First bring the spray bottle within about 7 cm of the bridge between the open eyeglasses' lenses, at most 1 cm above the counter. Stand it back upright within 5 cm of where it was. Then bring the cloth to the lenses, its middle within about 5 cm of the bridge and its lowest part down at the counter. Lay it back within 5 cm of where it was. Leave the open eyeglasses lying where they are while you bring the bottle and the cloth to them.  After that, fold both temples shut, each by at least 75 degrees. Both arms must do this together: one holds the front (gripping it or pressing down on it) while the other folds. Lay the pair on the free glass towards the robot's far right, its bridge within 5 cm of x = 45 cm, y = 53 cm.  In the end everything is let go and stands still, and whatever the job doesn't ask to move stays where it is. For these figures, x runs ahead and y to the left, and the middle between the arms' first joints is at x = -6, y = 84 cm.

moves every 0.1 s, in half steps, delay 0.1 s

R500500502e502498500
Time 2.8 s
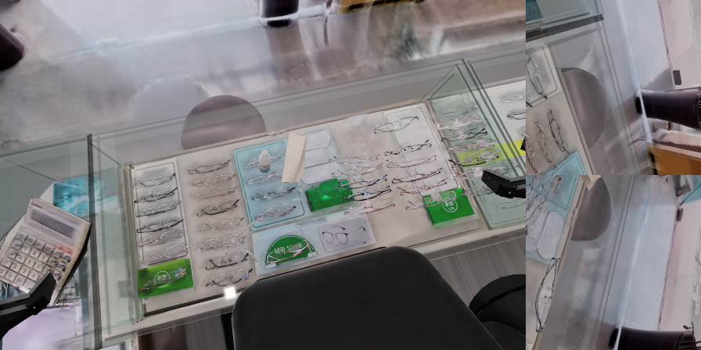C573 R607628301451557566581503558106e620638201 L398628248514558581599497485106e433642159

R498498506500496496500e510492505
R497496512500490492500e523484509
R495494520501486488500e535474514
R490492525499482486500e545466521
R484490531499476484500e552456527
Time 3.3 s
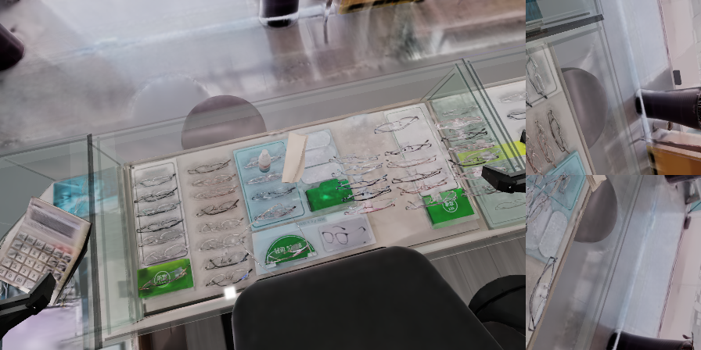C573 R606626304449559563577498564106e625634204 L398628248514558581599497485106e433642159

R480490535499472482500e556448534
R476494539499470480500e558438540
R465494542499468480500e557430548
R457498543497466480500e555422556
R449500543497462478500e550416565
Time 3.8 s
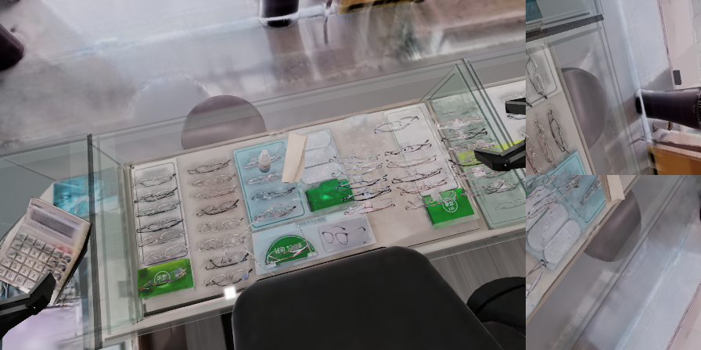C573 R599624313445568549556487582106e638619214 L398628248514558581599497485106e433642159

R441506542497460480500e541410575
R431510540495460482500e533406582
R426516535493460482500e520404591
R418522533493458484500e508404599
R412528529493460486500e494406602
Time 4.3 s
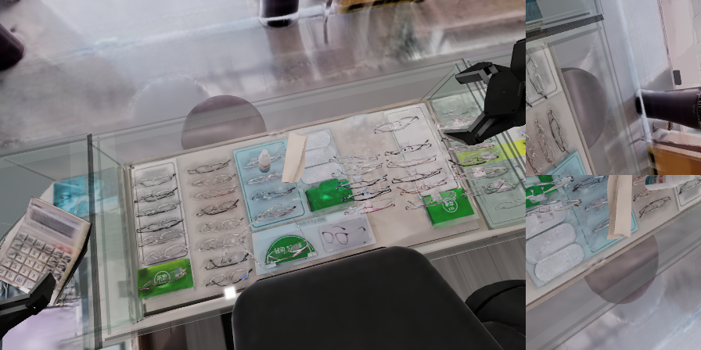C573 R582625323443577527521482596106e646597234 L398628248514558581599497485106e433642159

R406534522491462485500e479410605
R401540514491462487500e465418608
R397544510491462489500e451428607
R398548504489464491500e439434604
R398546500490468493500e428440600
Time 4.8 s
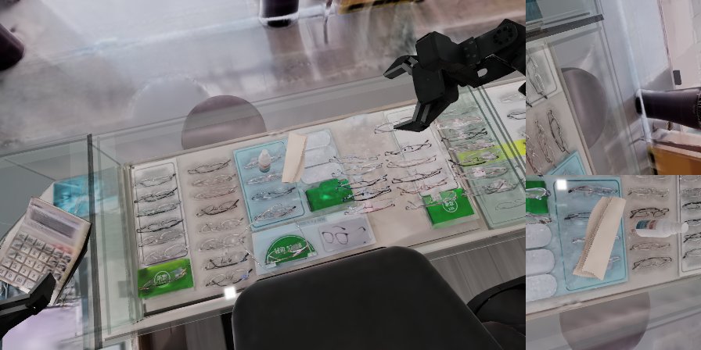C573 R556633328445583502486488598106e639577260 L398628248514558581599497485106e433642159

R398548494492470496500e420452591
R401554486490472495500e415462585
R403554480490474495500e409472578
R407552476492476498500e410480569
R411550474494478500500e410488559
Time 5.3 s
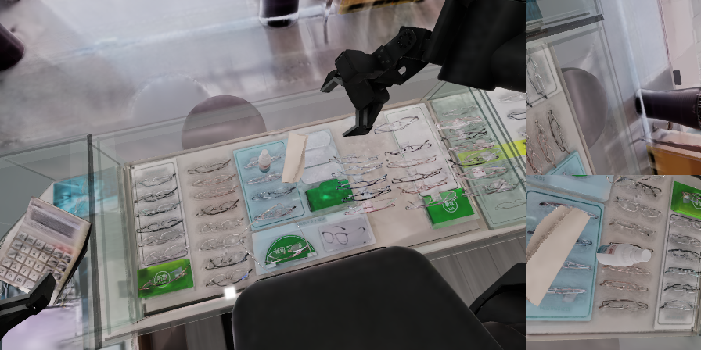C573 R530644325449584482461496592106e619566282 L398628248514558581599497485106e433642159

R420548473494480500500e415494549
R426544471494482500500e419498541
R436538472496484500500e428502532
R445532475496488500500e440504524
R457526477496490500500e451504517
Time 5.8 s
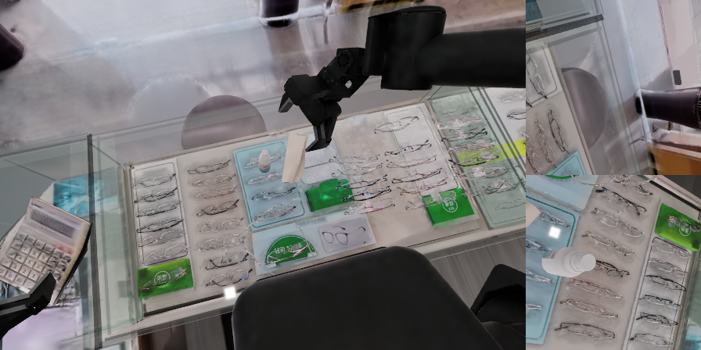C573 R511653318451582471447499585106e600564292 L398628248514558581599497485106e433642159

R469520484498492500500e463504512
R483512491e480502507
R492506496e492500501
hold
hold
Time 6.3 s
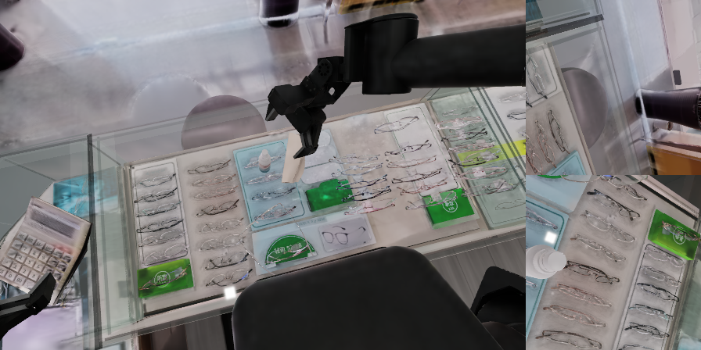C573 R505656316453582468444500583106e593565295 L398628248514558581599497485106e433642159

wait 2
R496508498500500500494
R492516494500500500494
R491520491500500500489
R489520491500500500492
R489520491500500500488
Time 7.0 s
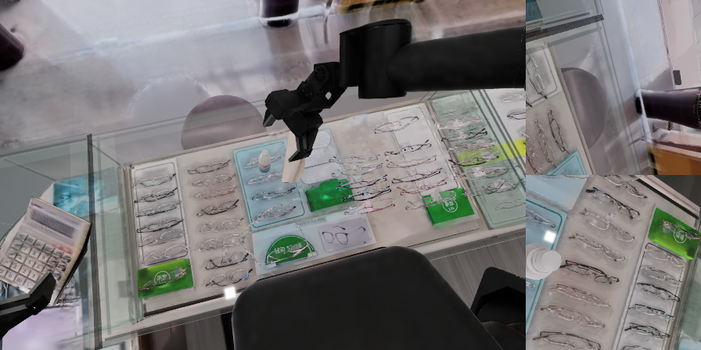C573 R504659314452582468444500583097e591566295 L398628248514558581599497485106e433642159

R491518491500500500492
R490518493500500500489
R488518493500500500492
R489518491500500500489
R489518491500500500492
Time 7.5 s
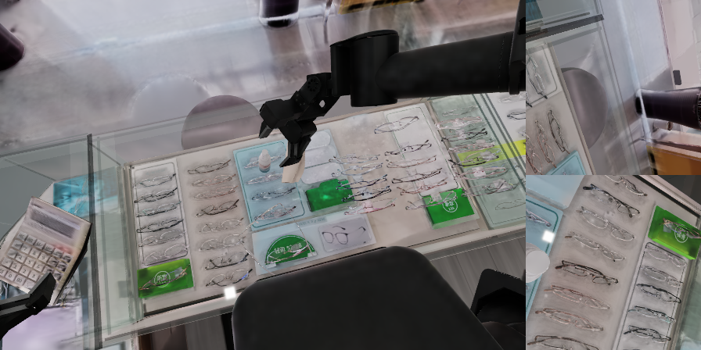C573 R501664312452582468444500583081e589569296 L398628248514558581599497485106e433642159

R492512496500500500495
R494510498500500500492
R492512498500500500493
R492510496500498500495
R492510496500498500493
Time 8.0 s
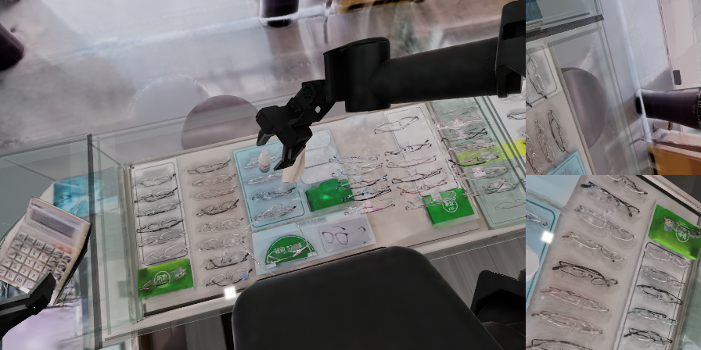C573 R499667311452582468444500583069e587571297 L398628248514558581599497485106e433642159

R492510498500500500493
R492510496500500500495
R494506498
R494506498502500500493
R494506498502500500493
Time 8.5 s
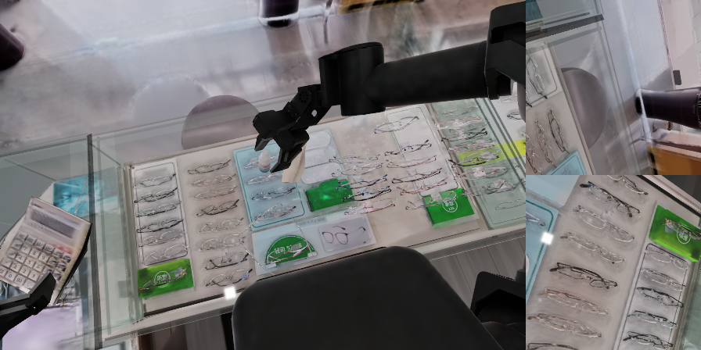C573 R498670310453582467444500583061e585572298 L398628248514558581599497485106e433642159

R494506496
R494506496
R494506498
R496504500
R498502500500500500460
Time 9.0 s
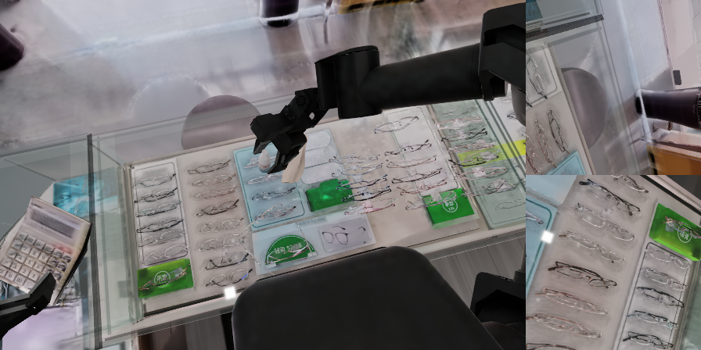C573 R497671309453582468444500583056e584573298 L398628248514558581599497485106e433642159

R498500502500500500460
R498500502500500500472
R500500500500500500487
R500500500500500500486
R500500500500500500486
R500494500
R500488500
R500482500
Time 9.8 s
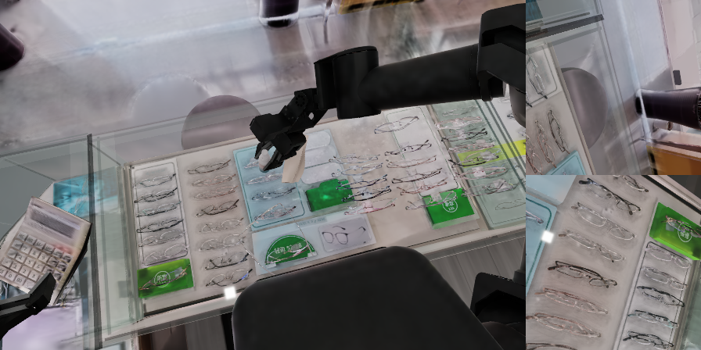C573 R497671309453582468444500583030e584573298 L398628248514558581599497485106e433642159

R500480502
R500486502
R500492502
R500496500
hold
